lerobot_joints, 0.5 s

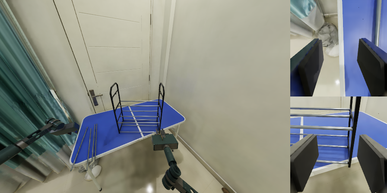R joints -87 85 34 -108 124 -61 -117, 534 -112 190, 96 8 -26, 8 -100 -1, 40. L joints -101 -41 107 -96 -33 72 -42, 600 670 79, 39 17 -90, 39 -92 0, 34. Torso joints 56. Base. Camera 99 -1 730, 88 0 -47, 0 -100 0
{"right_j1.pos": -87.0, "right_j2.pos": 84.7, "right_j3.pos": 33.6, "right_j4.pos": -108.5, "right_j5.pos": 123.6, "right_j6.pos": -61.0, "right_j7.pos": -117.5, "right_grip.pos": 50, "left_j1.pos": -100.8, "left_j2.pos": -41.4, "left_j3.pos": 107.4, "left_j4.pos": -96.4, "left_j5.pos": -33.0, "left_j6.pos": 72.4, "left_j7.pos": -41.6, "left_grip.pos": 43, "t1.pos": 56.0, "forward.pos": 0.0, "left.pos": 0.0, "turn_left.pos": 0.0}

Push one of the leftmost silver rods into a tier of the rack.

{"right_j1.pos": -87.0, "right_j2.pos": 84.6, "right_j3.pos": 33.6, "right_j4.pos": -108.5, "right_j5.pos": 123.6, "right_j6.pos": -61.0, "right_j7.pos": -117.5, "right_grip.pos": 50, "left_j1.pos": -100.8, "left_j2.pos": -41.4, "left_j3.pos": 107.4, "left_j4.pos": -96.4, "left_j5.pos": -33.0, "left_j6.pos": 72.3, "left_j7.pos": -41.6, "left_grip.pos": 41, "t1.pos": 56.0, "forward.pos": 25.0, "left.pos": 6.6, "turn_left.pos": -2.3}
